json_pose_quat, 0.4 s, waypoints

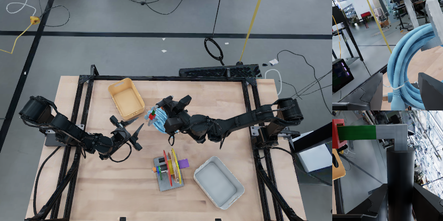R 80 13 280, 70 71 -1, 30 -28 91, 20. L 36 123 179, 72 -70 -4, -67 -67 -31, 32. Camera -301 6 1029, 42 0 -91, 1 -100 0
{"right": {"position": [0.080, 0.013, 0.280], "rotation": [0.123, 0.405, 0.586, 0.691], "gripper": 0.020}, "left": {"position": [0.036, 0.123, 0.179], "rotation": [0.155, 0.616, -0.373, 0.676], "gripper": 0.032}}

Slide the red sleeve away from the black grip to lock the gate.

{"right": {"gripper": 0.000}, "left": {"position": [0.010, 0.121, 0.220], "rotation": [0.202, 0.683, -0.365, 0.599]}}
